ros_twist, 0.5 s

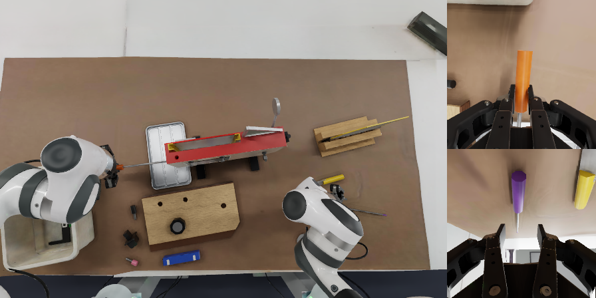R 361 -411 70, -9 -71 -69, 99 -13 0, 47. L 495 356 91, -2 12 -99, 98 21 1, 19. Camera 451 16 885, 13 -3 -99, -1 -100 3

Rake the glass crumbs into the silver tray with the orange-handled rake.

right_twist: {linear: {x: 0.000, y: 0.000, z: 0.000}, angular: {x: 0.00, y: 0.00, z: 0.00}}
right_gripper: {position: 0.048}
left_twist: {linear: {x: -0.003, y: 0.000, z: -0.027}, angular: {x: 0.00, y: 0.00, z: 0.00}}
left_gripper: {position: 0.000}
